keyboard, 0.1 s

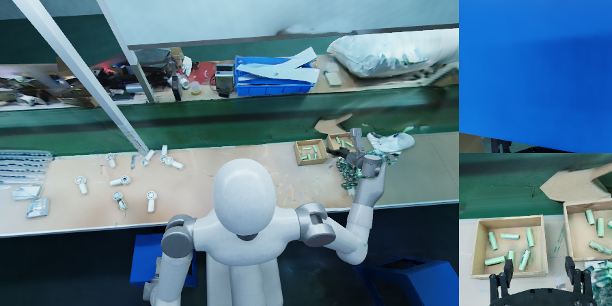R 541 1040 557, -15 69 70, 99 10 11, 70. L -467 1491 -94, -30 95 2, 95 30 0, 70. Camera 1897, -2 89 46, 100 2 0

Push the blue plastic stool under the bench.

L> a2 w14 i1
